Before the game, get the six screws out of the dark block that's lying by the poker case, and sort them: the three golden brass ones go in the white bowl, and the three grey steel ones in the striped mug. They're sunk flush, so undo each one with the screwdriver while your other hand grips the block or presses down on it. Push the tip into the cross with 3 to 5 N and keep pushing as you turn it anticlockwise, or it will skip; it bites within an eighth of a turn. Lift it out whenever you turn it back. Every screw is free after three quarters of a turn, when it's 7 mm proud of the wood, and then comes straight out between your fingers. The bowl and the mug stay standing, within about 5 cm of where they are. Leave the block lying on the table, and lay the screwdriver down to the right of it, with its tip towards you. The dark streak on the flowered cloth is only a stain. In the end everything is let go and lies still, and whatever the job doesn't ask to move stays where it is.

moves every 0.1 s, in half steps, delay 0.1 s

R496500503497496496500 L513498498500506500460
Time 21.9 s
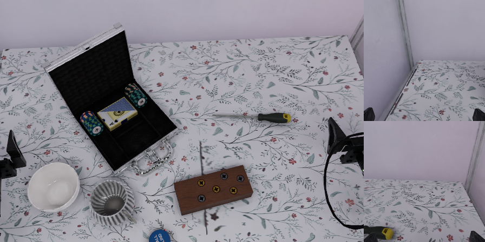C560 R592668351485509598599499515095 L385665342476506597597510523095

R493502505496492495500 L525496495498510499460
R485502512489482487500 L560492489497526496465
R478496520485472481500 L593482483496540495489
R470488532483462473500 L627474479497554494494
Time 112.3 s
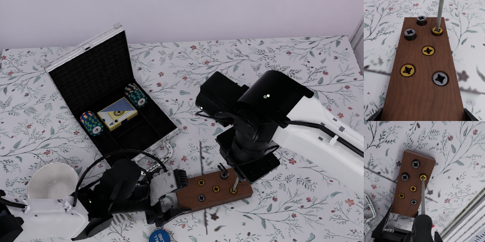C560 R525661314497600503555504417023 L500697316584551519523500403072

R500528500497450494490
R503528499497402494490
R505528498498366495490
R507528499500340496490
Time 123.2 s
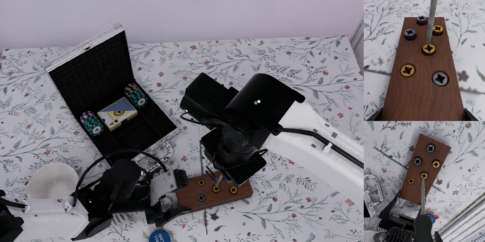C560 R517658314490599507561512422023 L500697316584551519523500403072

R499494502
R499494502
R499502502500504500490
R499510502497502496490
R499518502496502495490
R498526504495502493490
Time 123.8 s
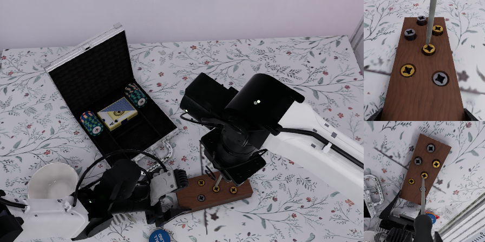C560 R517658314491599507560511421023 L500697316584551519523500403072

R496528503495502493490
R498526504495502493490
R500518500498476495490
R502518501498452495490
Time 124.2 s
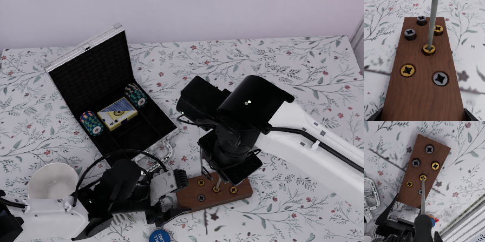C560 R516661314493600505561509421023 L500697316584551519523500403072

R504518500504404493490
R505520498506366492490
R508518497508340493490
R509518500509326491490
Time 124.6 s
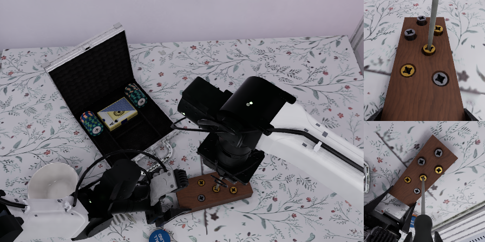C560 R517661314492600505586509450023 L500697316584551519523500403072

R507518504512320490490
R506518505512316490490
R507518508512312490490
R503516511510308489490
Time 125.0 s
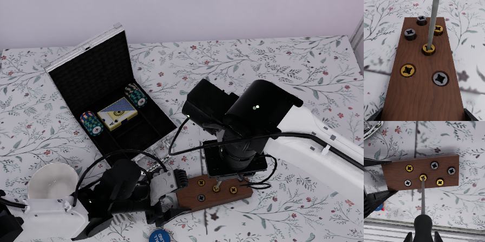C560 R519660313492600504596507526023 L500697316584551519523500403072

R502516513511304488490
R501516514511300488490
R499516515511296488490
R496516516512292486490
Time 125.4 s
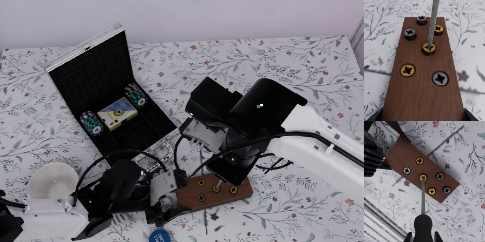C560 R519660314493600503550501587023 L500697316584551519523500403072

R494516515514288487490
R492516516512284486490
R493516514508330489490
R492516511505374491490
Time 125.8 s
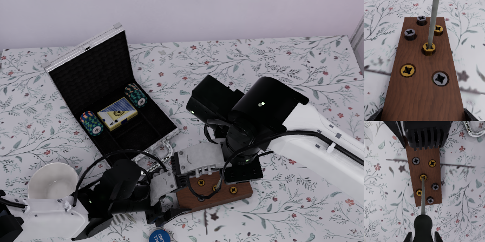C560 R519660316495600504474494596023 L500697316584551519523500403072

R496498507506420497490
R498478504507456504490
R502458501511476510490
R504440497512486515490
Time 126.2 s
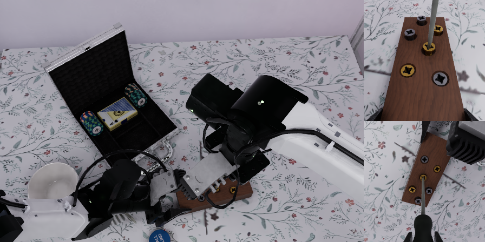C560 R519660316495600505438493579023 L500697316584551519523500403072

R503434499510520519490
R500432500508550524490
R493442505500596525490
R485454510493632526490
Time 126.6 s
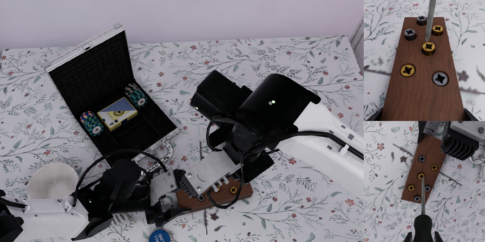C560 R519656316492599508446489583023 L500697316584551519523500403072

R478460516490656528490
R477472517484668526490
R477490517479674523490
R480494517479676523490
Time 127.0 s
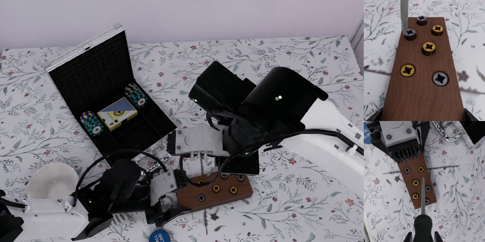C560 R516651317486599510511491599023 L500697316584551519523500403072

R489492512481678524490
R494486511482680525490
R494494508481680524490
R489504508479680523490
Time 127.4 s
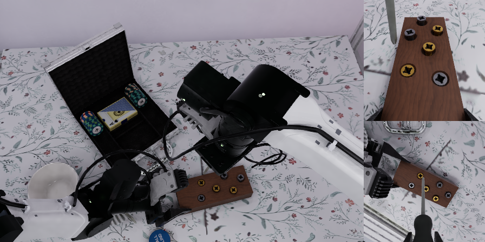C560 R514652318486599510580506559023 L500697316584551519523500403072

R485516503477680522490
R482522500475680521490
R480522499475680521490
R479526498475680521490
